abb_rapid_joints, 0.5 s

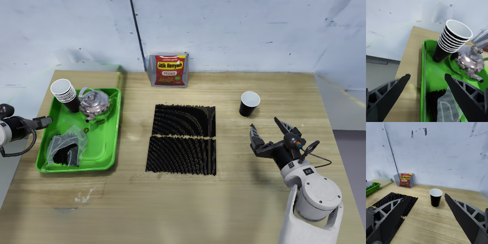R joints -105 -83 117 -114 4 23 41, 467 -289 193, 93 27 -24, 27 -96 -2, 82. L joints 82 -42 -92 -71 -48 48 -17, 515 478 90, 66 -13 -74, 7 -97 23, 82. Camera 98 -47 832, 50 1 -87, 3 -100 0
T_ROB_R: MoveAbsJ [-105.0,-83.1,116.7,-113.8,3.6,23.5,40.5], vmax, fine, tool0;
T_ROB_R: g_MoveTo 82.2;
T_ROB_L: MoveAbsJ [81.9,-41.5,-92.5,-71.4,-47.6,48.4,-17.4], vmax, fine, tool0;
T_ROB_L: g_MoveTo 82.2;

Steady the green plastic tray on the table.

T_ROB_L: MoveAbsJ [81.7,-40.7,-92.2,-70.7,-48.6,48.4,-16.9], vmax, fine, tool0;
T_ROB_L: g_MoveTo 78.5;
